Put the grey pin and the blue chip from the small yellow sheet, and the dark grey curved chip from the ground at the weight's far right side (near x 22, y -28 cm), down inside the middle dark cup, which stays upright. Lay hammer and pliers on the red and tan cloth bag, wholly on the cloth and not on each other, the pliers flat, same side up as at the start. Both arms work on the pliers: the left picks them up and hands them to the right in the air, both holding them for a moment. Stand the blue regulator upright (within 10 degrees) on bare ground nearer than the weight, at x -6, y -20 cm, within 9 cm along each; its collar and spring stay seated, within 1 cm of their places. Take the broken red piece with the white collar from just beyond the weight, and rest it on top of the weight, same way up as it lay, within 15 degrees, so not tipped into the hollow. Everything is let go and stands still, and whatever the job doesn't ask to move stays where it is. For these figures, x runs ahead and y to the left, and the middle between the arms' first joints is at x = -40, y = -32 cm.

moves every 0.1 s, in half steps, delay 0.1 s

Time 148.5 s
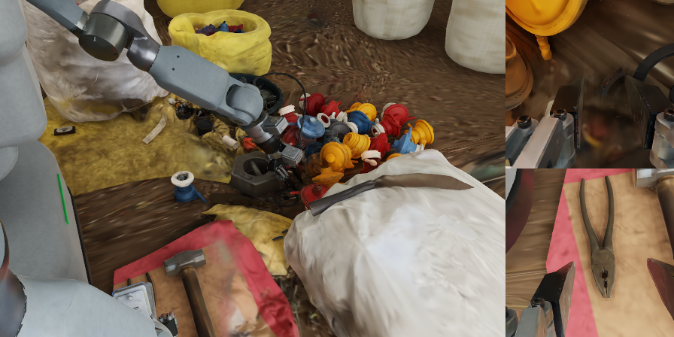C540 R452676351477572565594499534054e450536277 L535708476549587493443526422030e420592474

L497508507504502500493
L498504504502500501493
L499502497500500500495
hold
hold
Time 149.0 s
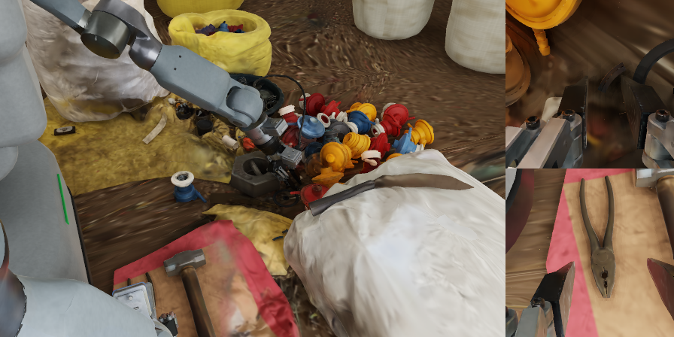C540 R452676351477572565594499534054e450536277 L535709477549587494443527423024e421591474

hold
hold
L498502499500500500494
L498502499500500500494
L498502499500500500495
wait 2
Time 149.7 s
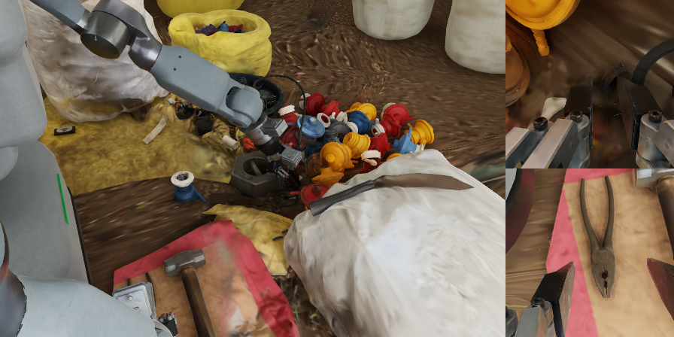C540 R452676351477572565594499534054e450536277 L534709477549587494443527423018e421591474

hold
hold
L500500500500500500494
L500500500500500500494
hold
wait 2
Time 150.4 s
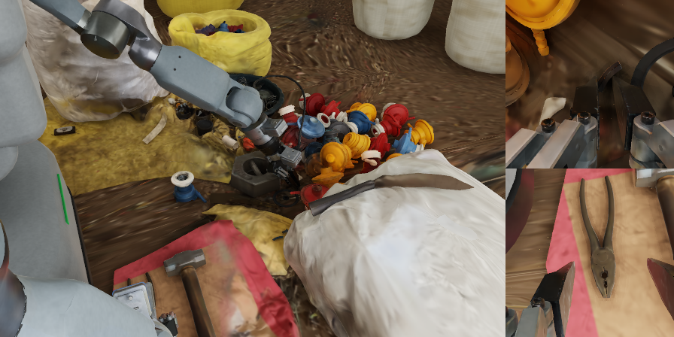C540 R452676351477572565594499534054e450536277 L534709477549587494443527423012e421591474

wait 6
L500500500500500500488
L500500500500500500488
L498500499499500502495
hold
hold
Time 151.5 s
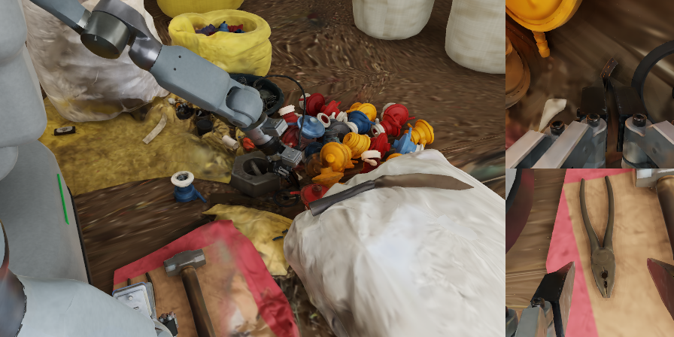C540 R452676351477572565594499534054e450536277 L535709477549587494442527423005e421591474

hold
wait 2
L499490502
L499480502
L506470496500502496496
L510468489
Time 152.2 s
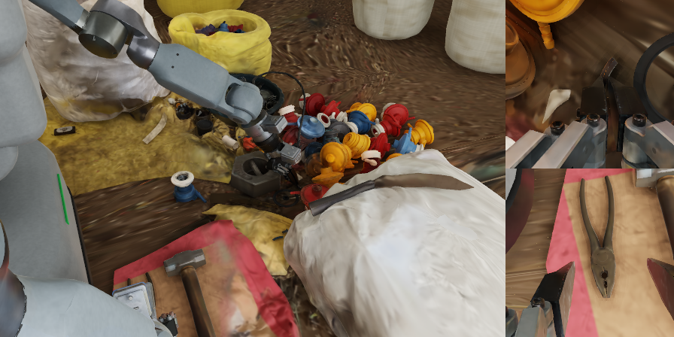C540 R452676351477572565594499534054e450536277 L534707478548588494443526422005e419592476

L509458491
L508448493498502495496
L512442492499502493496
L509444491e476496537
L510462489e490494526
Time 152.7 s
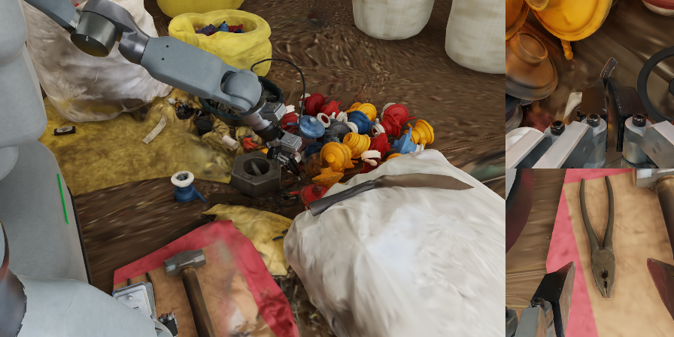C540 R452676351477572565594499534054e450536277 L534697478549587494443527422005e412594483

L511482496
L506492496
L505494498
L505494498
L505494498
L505496498
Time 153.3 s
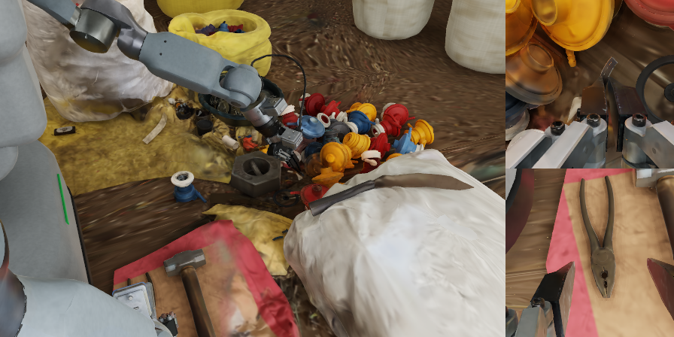C540 R452676351477572565594499534054e450536277 L535694477550586493443527423005e410594486

L503498499
hold
L486476511494486489496
L470452522490474480496
L441452532488466479496
L437448531486462478496
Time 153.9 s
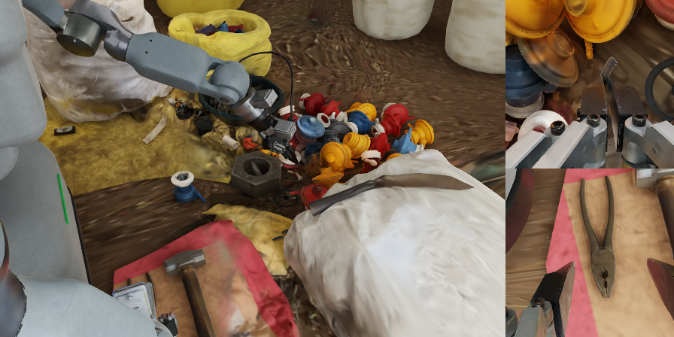C540 R452676351477572565594499534054e450536277 L531687482559581498456529415005e398598488

L425454543485460480496
L415464555485458484496
L403480567487458490497
L401486571485458493497
L398496578486458498497e409502482
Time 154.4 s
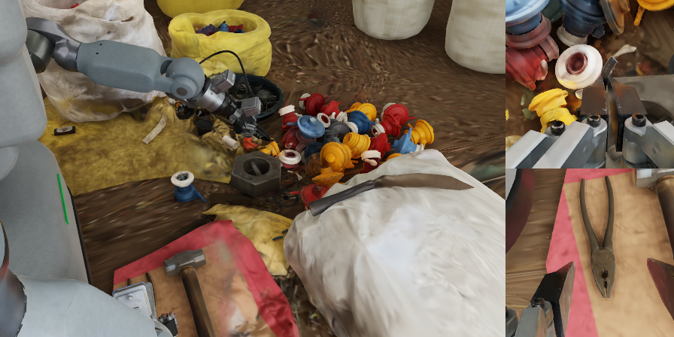C540 R452676351477572565594499534054e450536277 L510678497568572513495522403004e369605484

L399496581486460498497e416496486
L396498582487462499497
L397500580487460499497
L398502583487462499497
L400504584487464499497
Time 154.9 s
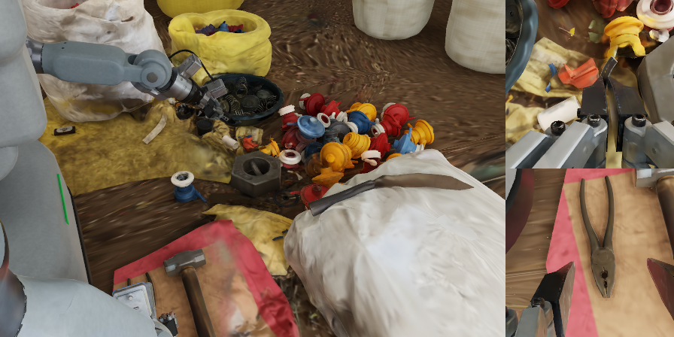C540 R452676351477572565594499534054e450536277 L484678517563573527531509405004e349605479

L403512592491468500497e448482502
L407516591491474500497e452478518
L411524598496482500497
L414534599497486501497
L422540592498492504497
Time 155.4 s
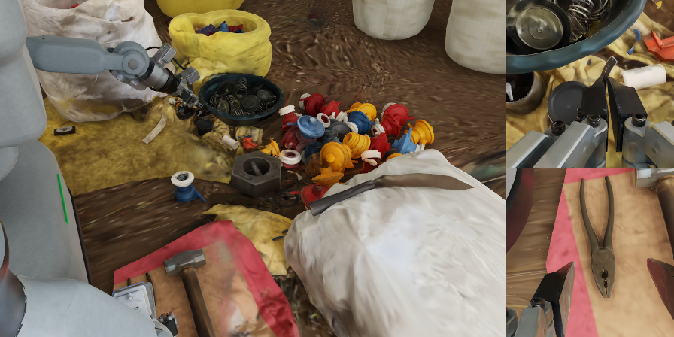C540 R452676351477572565594499534054e450536277 L462681540557574535551501414004e338601479

L435538584e482472544
L447532566e486476540
L456530552
L478518523
L490506511
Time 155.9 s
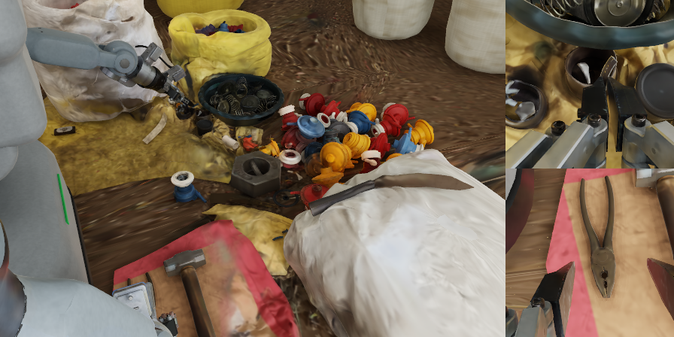C540 R452676351477572565594499534054e450536277 L449688556555575536553501415004e334597487

hold
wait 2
L511516510
L524534515
L527538517
L526532516
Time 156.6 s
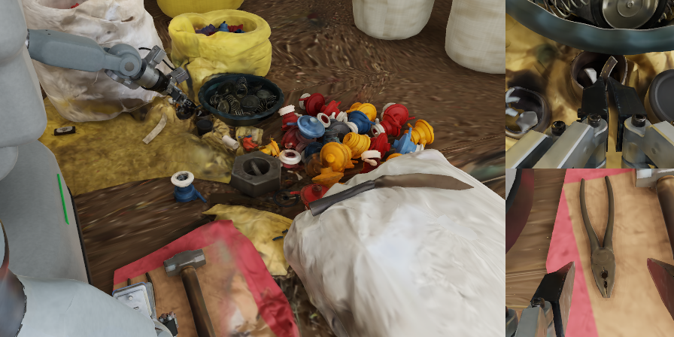C540 R452676351477572565594499534054e450536277 L452692559555575536553501415004e338598488

L519526516
L512526508
L505530504
L505530503
L502520501
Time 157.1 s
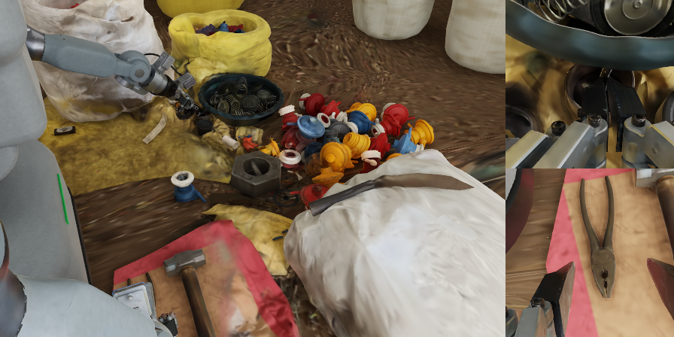C540 R452676351477572565594499534054e450536277 L456698562555575536554501416004e346600489

L498508499
hold
hold
hold
L498502499500500500517
L498502499500498500517
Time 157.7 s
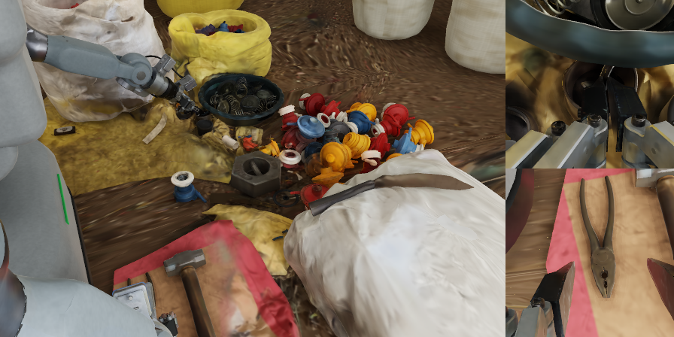C540 R452676351477572565594499534054e450536277 L456700562555575536554501416005e347600490

L498502499500498500513
hold
hold
hold
hold
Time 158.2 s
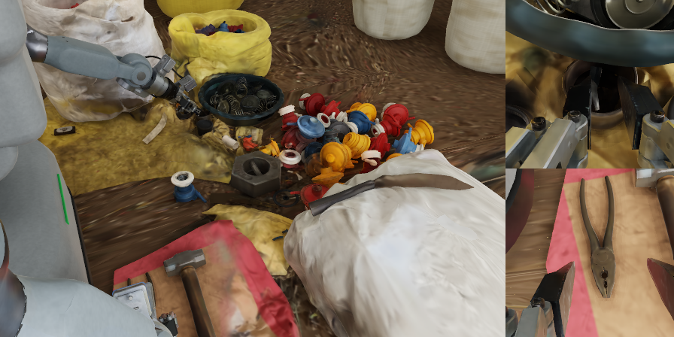C540 R452676351477572565594499534054e450536277 L456700562555575536554501416019e347600489

L490484493
L482466487
L472458480
L467454476
L471446458
L482438448
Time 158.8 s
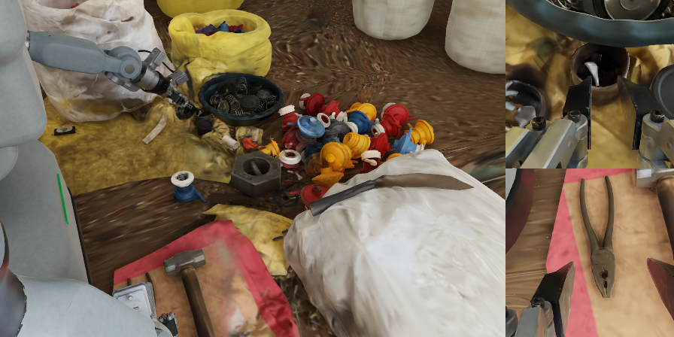C540 R452676351477572565594499534054e450536277 L449692557554576537555501416020e338598487

L526434430500504500514
L558434423500504500514e502504492
L593446417498508499516e534514507
L609464421498514504509
L619482429497518505517
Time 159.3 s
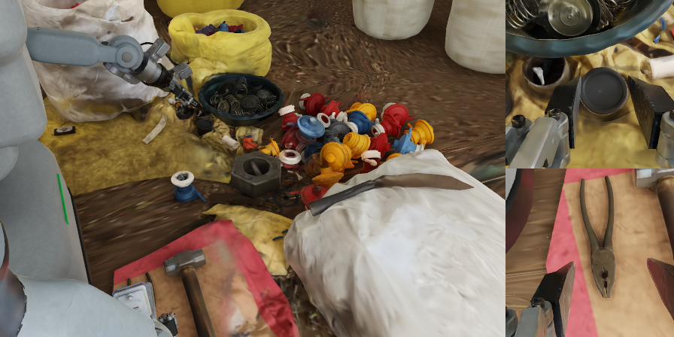C540 R452676351477572565594499534054e450536277 L459679540553577534552502415037e336598485

L622494437498522508514
L618506444499522511516e606504551
L620510445497522512510e613490565
L616512450499524513513
L617512453500524513509
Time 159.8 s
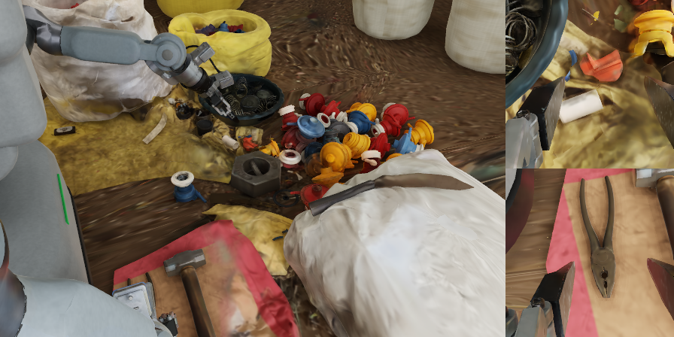C540 R452676351477572565594499534054e450536277 L489680524552583522535503406060e361600494

L612514453500524513513e639452562
L611512459503524512509
L601510463501520512512
L589510464499518511508e625450505
L569508484502514510508
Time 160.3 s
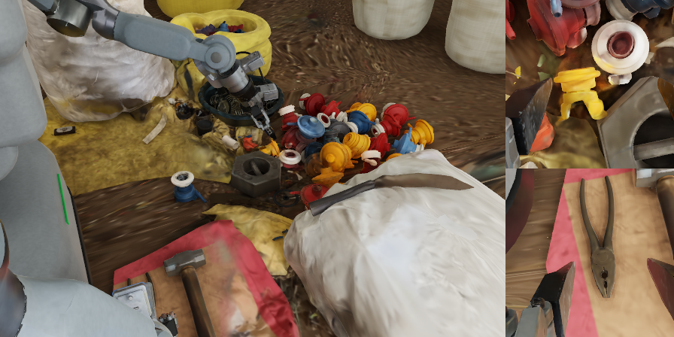C540 R452676351477572565594499534054e450536277 L517683509546588510515503401078e393591503

L554506492503510508500
L525504498502504505500
L506502507
L498502510
L499500506
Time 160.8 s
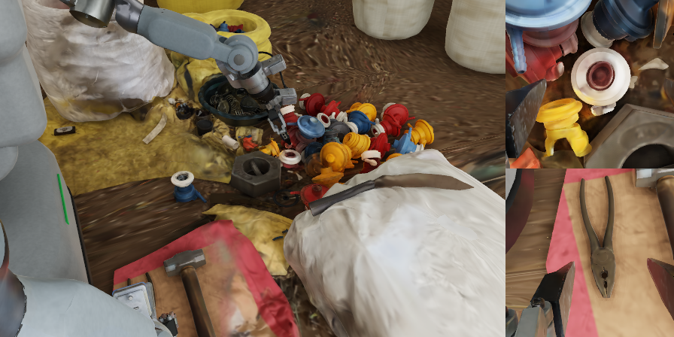C540 R452676351477572565594499534054e450536277 L526684506543590508509504400084e407585502

L501498503
L501498503
hold
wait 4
L504528502501494498500
L507558503500488496500
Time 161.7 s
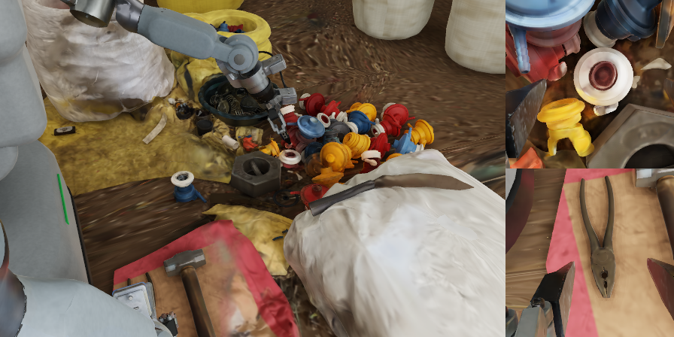C540 R452676351477572565594499534054e450536277 L527685507543590508510504401084e408585501

L503570499502488496493
L497570503501488498493
L498552504500492500494e527500475
L494540504502496501500e523494484
L500528509
